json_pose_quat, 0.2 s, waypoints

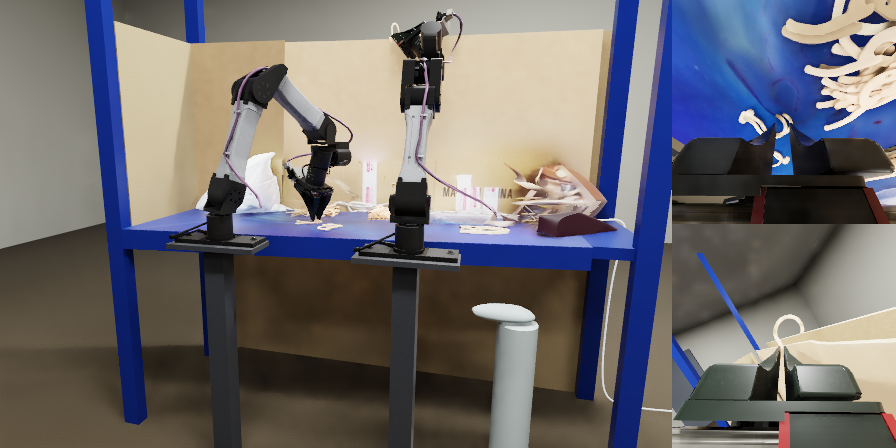R 544 -101 553, 58 53 61, 81 -31 -50, 5. L 307 92 20, 14 31 -94, 87 -49 -4, 20. Camera -1009 -361 268, 94 28 -19, 28 -96 0
{"right": {"position": [0.544, -0.101, 0.553], "rotation": [0.588, -0.441, -0.012, -0.678], "gripper": 0.005}, "left": {"position": [0.307, 0.092, 0.020], "rotation": [0.100, -0.854, -0.493, -0.137], "gripper": 0.020}}

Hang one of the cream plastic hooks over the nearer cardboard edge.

{"right": {"position": [0.538, -0.103, 0.546], "rotation": [0.582, -0.431, -0.017, -0.690], "gripper": 0.000}, "left": {"position": [0.312, 0.089, 0.022], "rotation": [0.098, -0.853, -0.493, -0.142]}}
